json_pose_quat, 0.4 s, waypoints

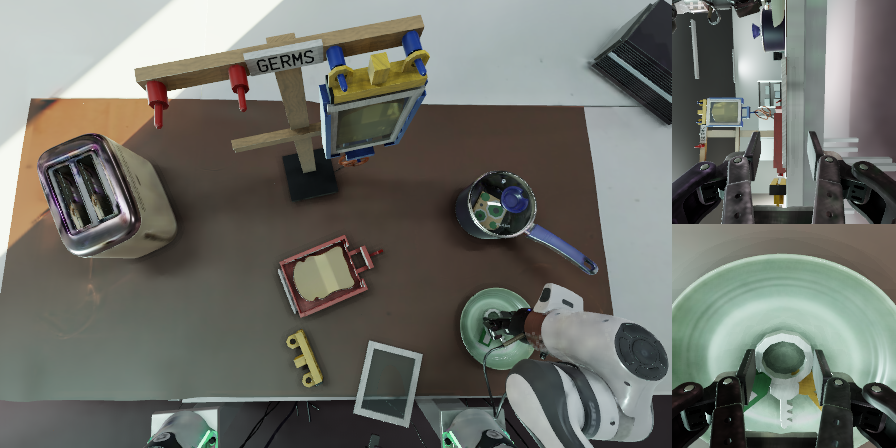R 340 -417 31, -5 1 -100, 32 -95 -2, 47. L 38 -111 2, 97 -24 1, 1 0 -100, 45. Camera 470 4 763, 15 -2 -99, 0 -100 2
{"right": {"position": [0.340, -0.417, 0.031], "rotation": [0.007, -0.987, -0.161, 0.027], "gripper": 0.047}, "left": {"position": [0.038, -0.111, 0.002], "rotation": [0.439, -0.433, 0.556, -0.557], "gripper": 0.045}}

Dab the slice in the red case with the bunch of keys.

{"right": {"position": [0.345, -0.417, 0.021], "rotation": [0.007, -0.987, -0.159, 0.025], "gripper": 0.007}, "left": {"position": [0.039, -0.111, 0.002], "rotation": [0.439, -0.432, 0.557, -0.557], "gripper": 0.044}}
